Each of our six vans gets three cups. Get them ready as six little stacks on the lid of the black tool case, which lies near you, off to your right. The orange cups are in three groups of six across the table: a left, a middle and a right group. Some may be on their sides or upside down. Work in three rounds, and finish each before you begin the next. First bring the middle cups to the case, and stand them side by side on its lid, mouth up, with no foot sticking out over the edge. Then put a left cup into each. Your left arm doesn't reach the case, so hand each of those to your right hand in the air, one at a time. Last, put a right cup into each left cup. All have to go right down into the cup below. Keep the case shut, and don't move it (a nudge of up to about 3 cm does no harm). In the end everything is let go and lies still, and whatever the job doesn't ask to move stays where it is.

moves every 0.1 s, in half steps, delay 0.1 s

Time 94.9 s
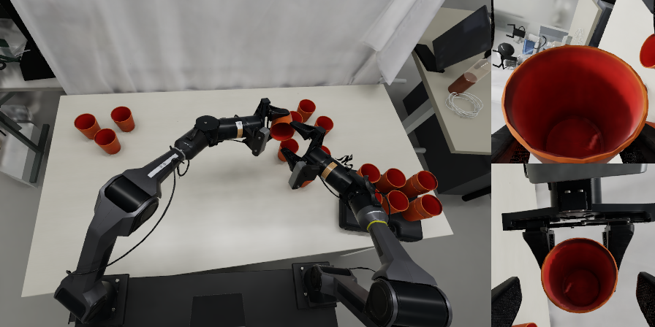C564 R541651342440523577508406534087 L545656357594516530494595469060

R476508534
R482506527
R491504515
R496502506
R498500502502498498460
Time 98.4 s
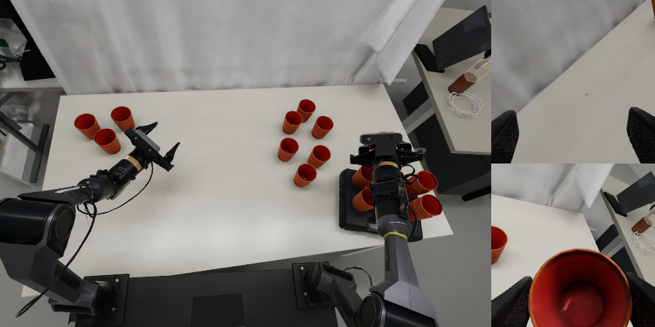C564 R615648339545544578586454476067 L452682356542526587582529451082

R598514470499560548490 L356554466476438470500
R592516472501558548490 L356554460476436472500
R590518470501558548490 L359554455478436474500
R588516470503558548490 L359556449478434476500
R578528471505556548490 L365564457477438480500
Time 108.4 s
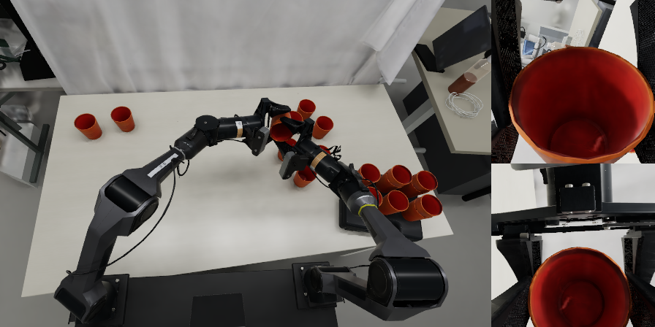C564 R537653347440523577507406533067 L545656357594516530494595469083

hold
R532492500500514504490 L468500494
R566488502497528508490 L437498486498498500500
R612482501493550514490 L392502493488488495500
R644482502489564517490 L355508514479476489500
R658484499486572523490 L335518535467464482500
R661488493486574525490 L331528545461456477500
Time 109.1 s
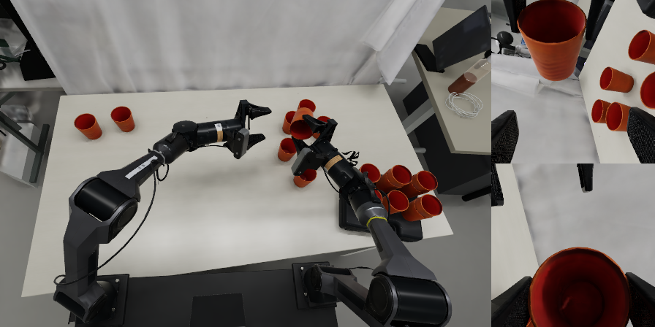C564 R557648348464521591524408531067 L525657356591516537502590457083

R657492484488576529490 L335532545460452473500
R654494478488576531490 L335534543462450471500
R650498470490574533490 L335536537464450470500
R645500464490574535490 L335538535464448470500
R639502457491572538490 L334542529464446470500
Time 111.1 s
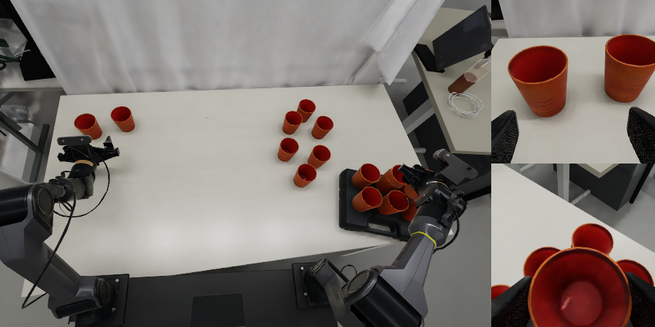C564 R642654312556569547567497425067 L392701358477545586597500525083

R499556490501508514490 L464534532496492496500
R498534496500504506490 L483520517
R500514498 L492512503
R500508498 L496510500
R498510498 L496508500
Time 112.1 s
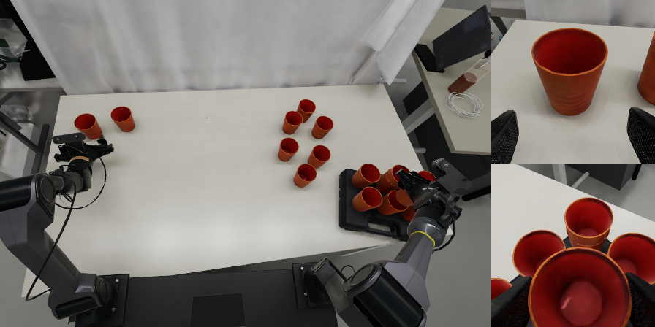C564 R641661311553572545564501423067 L388705362475547585596499529083

hold
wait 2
R500520500502500502490 L494508524
R498540500 L487518545
R498556500504498502490 L484524559
R500560500506500502490 L484528561
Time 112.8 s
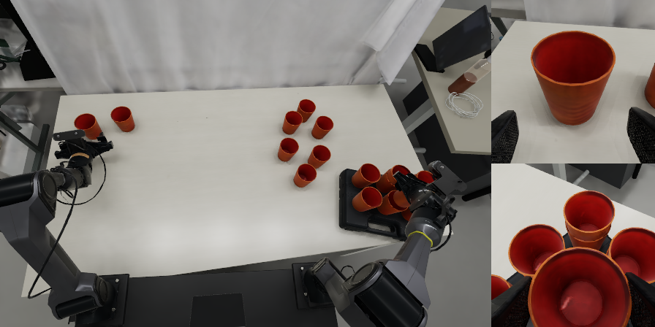C564 R641667311552572545564502423067 L385708368475547585596499529083

R502554502 L487526551
R502548502 L489524545
R502540502 L492518534
R504534500 L494514526
R504526500 L499506514
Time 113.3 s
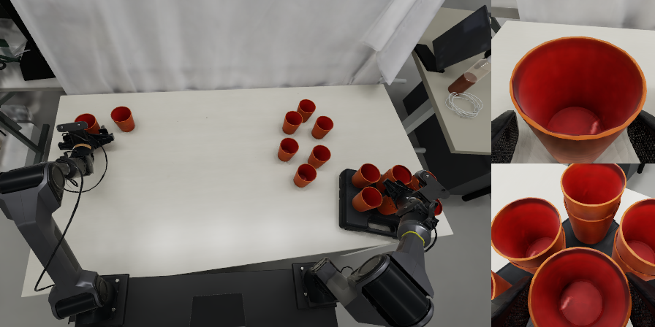C564 R641678311552572547564503423067 L383713377475547584596499529083

R502520500 L501502508
R502510500 L502500504
R502504500
R500504498500500502514 L504498500500500500460
R498504498498500502510 L504498500500500500460
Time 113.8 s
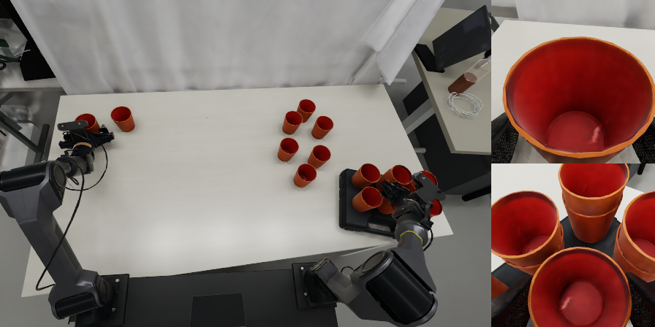C564 R641680311552571547564503424068 L382714378475547584596499529068

R498504498498500502507 L504498500502500500460
R498504498 L502498500502500500460
R498504498 L500498500500500500460
L500498500500500500460
R498472500 L503470488
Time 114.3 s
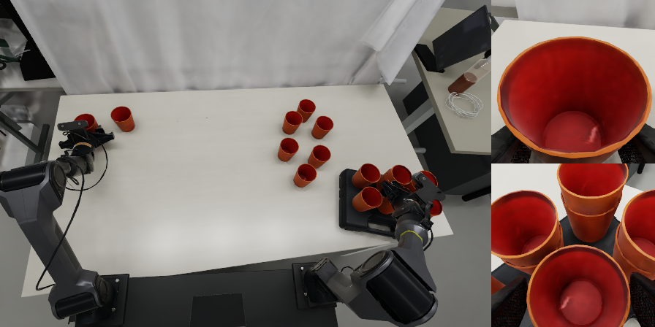C564 R641680311552571547564504423077 L382714378475547584596499529059

R500440500498498498500 L508440476
R511408511498490476500 L531402462502508504490
R523390520495480454500 L551378455505514508490
R520396533496470440500 L593388460509530517490
R513402543498464436500 L630404471510544525490
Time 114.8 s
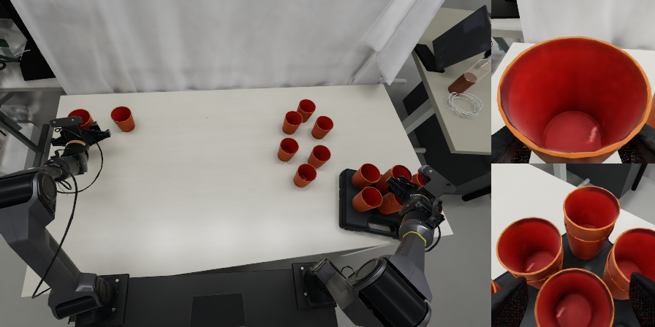C564 R643667313559564548570489429077 L388695371478544587597501524059

R498404556502458434500 L658430482514556533490
R486408559502454434500 L667440491520562537490
R466416562502452436500 L669446495526564538490
R454420563502452436500 L669450497528566538490
R436426564502450438505 L671452495530564536490
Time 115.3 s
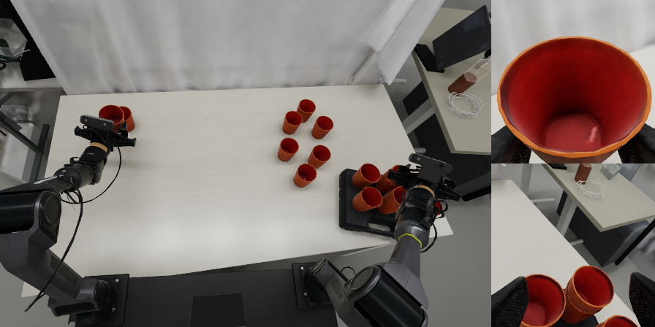C564 R640652324563537568577457452077 L421684370508533594596523484059

R424428563504448440505 L671452491530564536490
R408436560504444444506 L673452487532564536490
R396440557505440448500 L671452485534564536490
R382452550505438452505 L671448485536564534490
R373460544505436454500 L673448485536562532490
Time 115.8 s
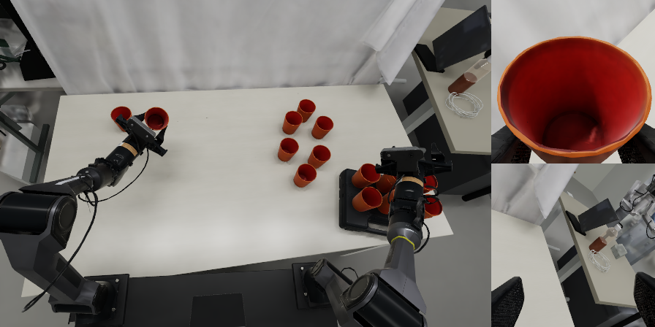C564 R623641336542516589567428481085 L456676368543521588572551452059

R362470533505434458500 L673454483536560530490
R356478523503434460500 L674458481536558528490
R349490510502432464500 L672460477536556526490
R348500500500432466500 L672462475534556526490
R345510484500430468500 L670464475534552526490
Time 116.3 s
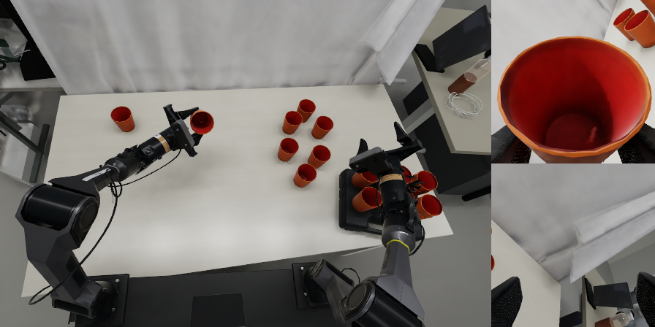C564 R596639341501509600547412508087 L492667365573514567537574445059

R345516474498430470500 L666468475532550526490
R346524458498428472500 L664474475530546524490
R349532448496428474500 L664476475531542522490
R353540448494432476500 L658478474529538520490
R357544452493436480500 L652478476527536520490
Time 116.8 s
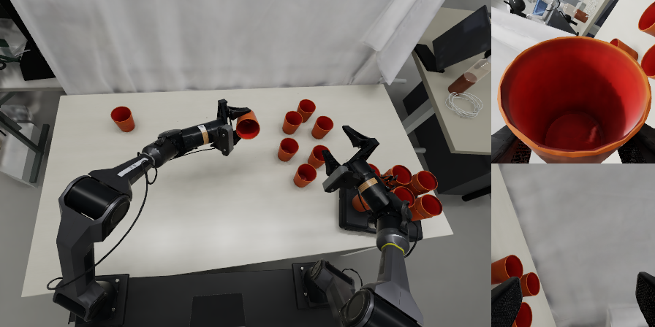C564 R566645333456517588520406528087 L527661360590513542506590458059

R389536483495456486500 L624482480519528515490
R417526511498474494500 L597488486515520513490
R457516519498490498500 L553496493507510509490
R487504517 L522500499
R499496510 L506500502
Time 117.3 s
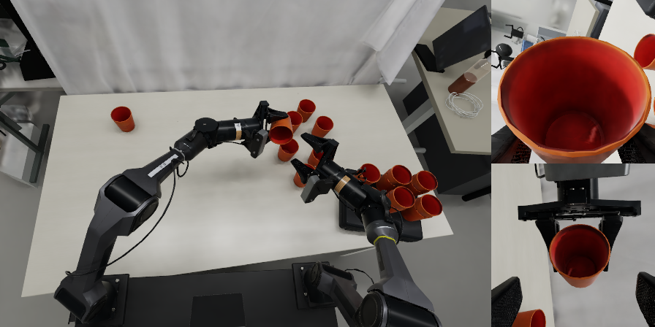C564 R549651332439523576506406533087 L546659356594517528493594468059

R502494506 L502498506
R502492506 L499496508
R502492506 L500496506
R502494506 L500496506
R502496504
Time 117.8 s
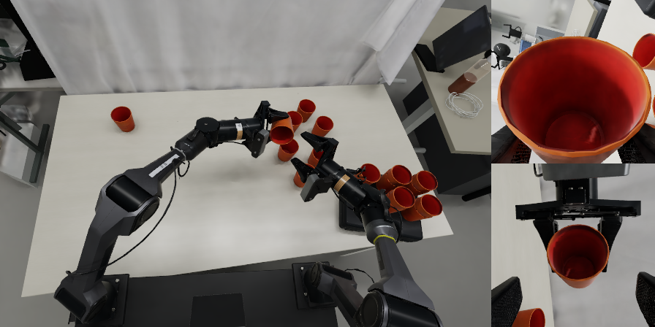C564 R549651332440522577507406533087 L545659357594517529493594467059

hold
hold
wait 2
R481504517
R464506534498502500500
R457510547
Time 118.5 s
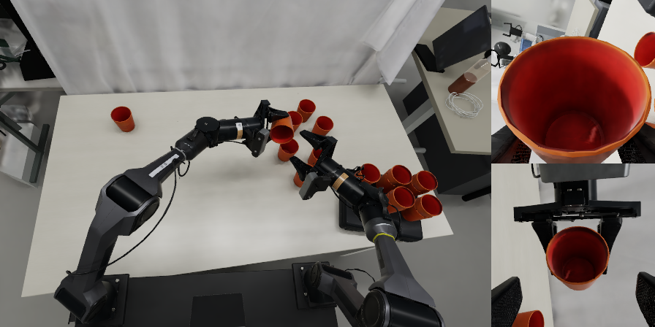C564 R546651335439522576507406533087 L545659357594517530493594467059

R459512551498506498500
R465512548
R471510542
R478508533
R482504525
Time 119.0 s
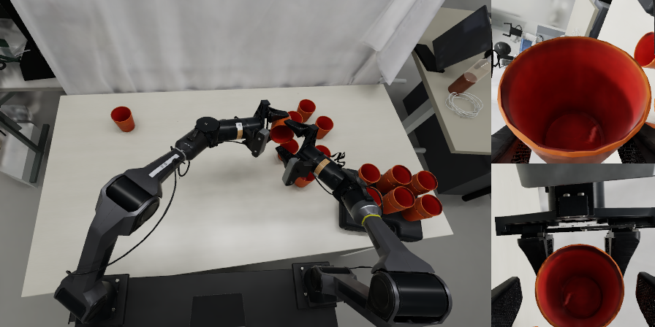C564 R539654344442524578508407535087 L546659357594517530493594467059

R491502513
R496498506
R498498500502500498460
R498498500502500498460
R500498500502500498460
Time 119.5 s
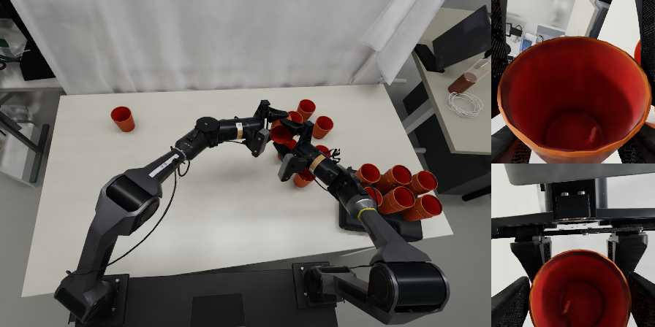C564 R537655346442524578508407535068 L545659357594517530493594467059

R500498498502498498460
R500498498502498498460
R500498498502498498460
L500502498500500500524
L500502500500500500524
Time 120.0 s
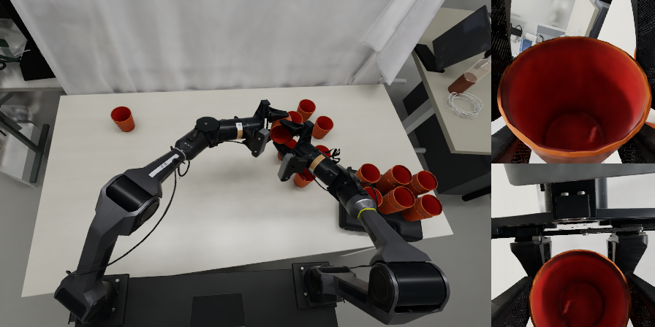C564 R537655346442524578508407535067 L545659357594517530493594468063

L500502498500500500519
hold
hold
hold
hold
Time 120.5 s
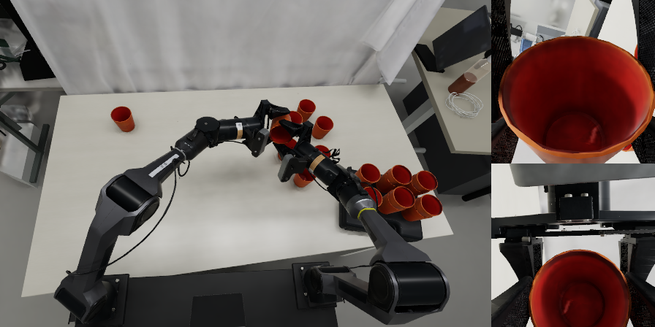C564 R537655346442524577506406534067 L545659357594517530493594468082

R532492500498516506490 L470500492498498500500
R566486500495530510490 L441496484
R608480497493552516490 L396498495485486491500
R640476497489566519490 L361502513473476482500
R651480490486574525490 L345512534464464476500
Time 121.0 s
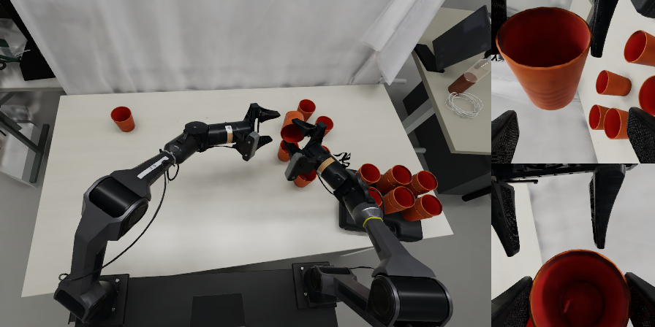C564 R551650346458522588519407532067 L532660355592518535497591459082

R651484484486576529490 L345516544458456471500
R644490477488576533490 L349522544458454467500
R640494473488576535490 L353524540458452465500
R632500467488572537490 L353526536460450465500
R627502460485570539490 L353528534462450465500
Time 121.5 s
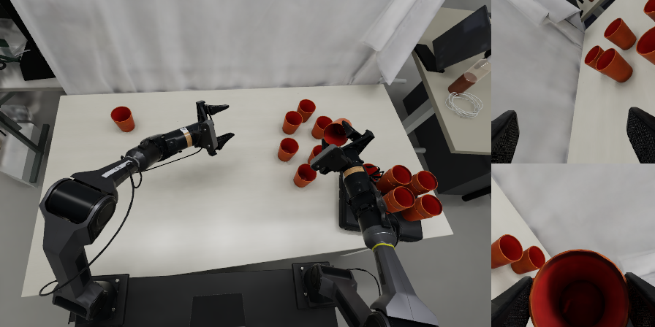C564 R579646343502524597552417520067 L500668364578518561532572438082

R619504454487568543490 L352532528462448463500
R611502451489566545490 L352534526464446464500
R602506447493564548490 L350538520466444464500
R594510444493562548490 L351540516468444464500
R584514441495560550490 L349544510470442464500
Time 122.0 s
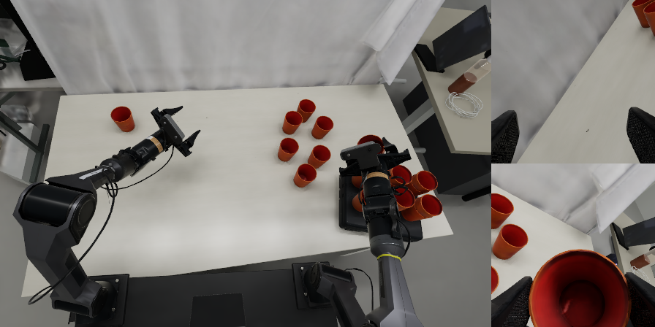C564 R602646334536537586578437495067 L468678369552524582569544443082

R576516439494558554490 L349548506470440464500
R564520438496554556490 L348552498472440466500
R552522439496552558490 L346554492472438466500
R538526442498548558490 L347558486474438468500
R528526444498548560490 L349560480474436468500
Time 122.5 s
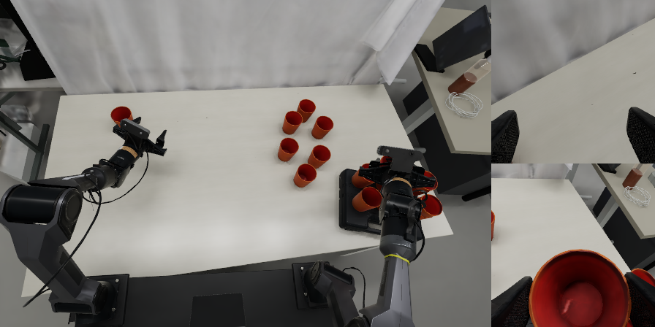C564 R617649322549555568587469462067 L437690368520535591595516473082

R515538449500544560490 L356566488476438470500
R505548454500542560490 L364574497478442472500
R498566472501528544490 L404568522485460483500
R493574484500516530490 L443550544493478489500
R492558493499506516490 L473522540500490496500
